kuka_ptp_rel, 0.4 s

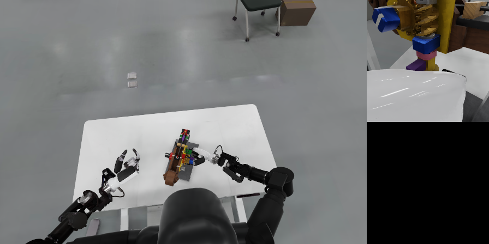R joints 59 -34 -2 86 -38 -6 6, 391 -26 135, -31 92 -25, 95 32 2, 42, tips -60 127 186, -67 185 196, -55 135 143, -77 133 138, -98 136 136. L joints 15 74 -76 -121 -116 -8 44, 348 214 416, 82 -6 58, 21 -89 -40, 22, tips 25 136 191, 30 177 202, 30 137 150, 52 135 148, 72 138 148. Camera 2 -7 1229, 50 -1 -87, -6 -100 -2

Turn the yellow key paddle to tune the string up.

R: PTP_REL {A1 -5.63, A2 -0.90, A3 1.32, A4 5.98, A5 2.81, A6 -11.52, A7 -1.11}
R: GRIP(35.1)
R: SET_index({index_x 0.3, index_y -1.5, index_z 0.0})
L: GRIP(26.1)
